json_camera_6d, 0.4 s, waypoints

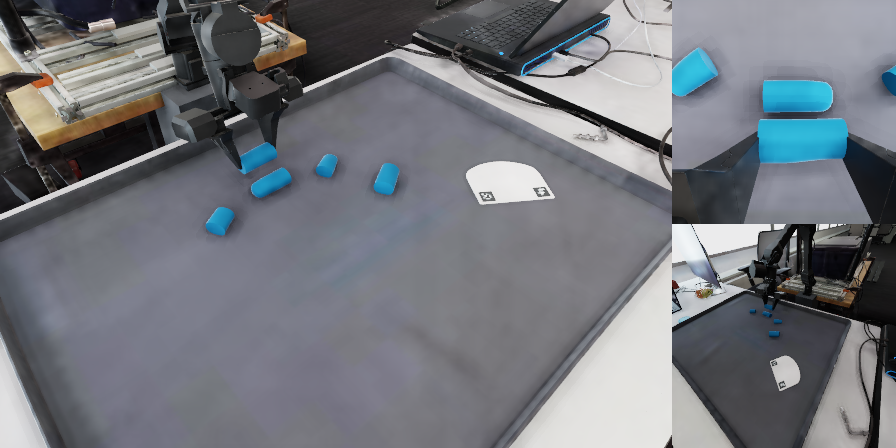R -122 -105 685, 19 83 53, -74 47 -48, 54. Camera 466, 1 -70 -71
{"arm": {"position": [-0.122, -0.105, 0.685], "rotation": [0.643, 0.299, -0.705, -0.741, 0.472, -0.477], "gripper": 0.054}}

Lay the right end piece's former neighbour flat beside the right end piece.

{"arm": {"position": [-0.122, -0.098, 0.691], "rotation": [0.643, 0.300, -0.704, -0.742, 0.472, -0.477], "gripper": 0.054}}
